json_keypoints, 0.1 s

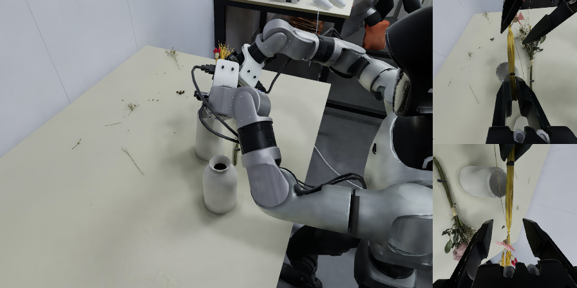R 404 -167 193, 65 22 -73, 69 22 69, 48. L 386 -83 188, 40 -67 -63, -92 -34 -22, 8. Camera 172 432 606, 28 -66 -70, -92 -38 0
{"right": {"points": [325.6, -193.0, 280.3, 380.5, -174.3, 169.9, 427.3, -159.4, 216.4]}, "left": {"points": [338.6, -2.1, 262.9, 373.3, -87.4, 184.6, 399.0, -77.9, 190.7]}}

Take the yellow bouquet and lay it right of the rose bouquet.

{"right": {"points": [330.9, -190.2, 273.9, 386.8, -171.9, 164.2, 432.4, -157.0, 209.8]}, "left": {"points": [338.5, -2.4, 262.8, 376.9, -86.3, 185.5, 395.2, -79.6, 189.8]}}
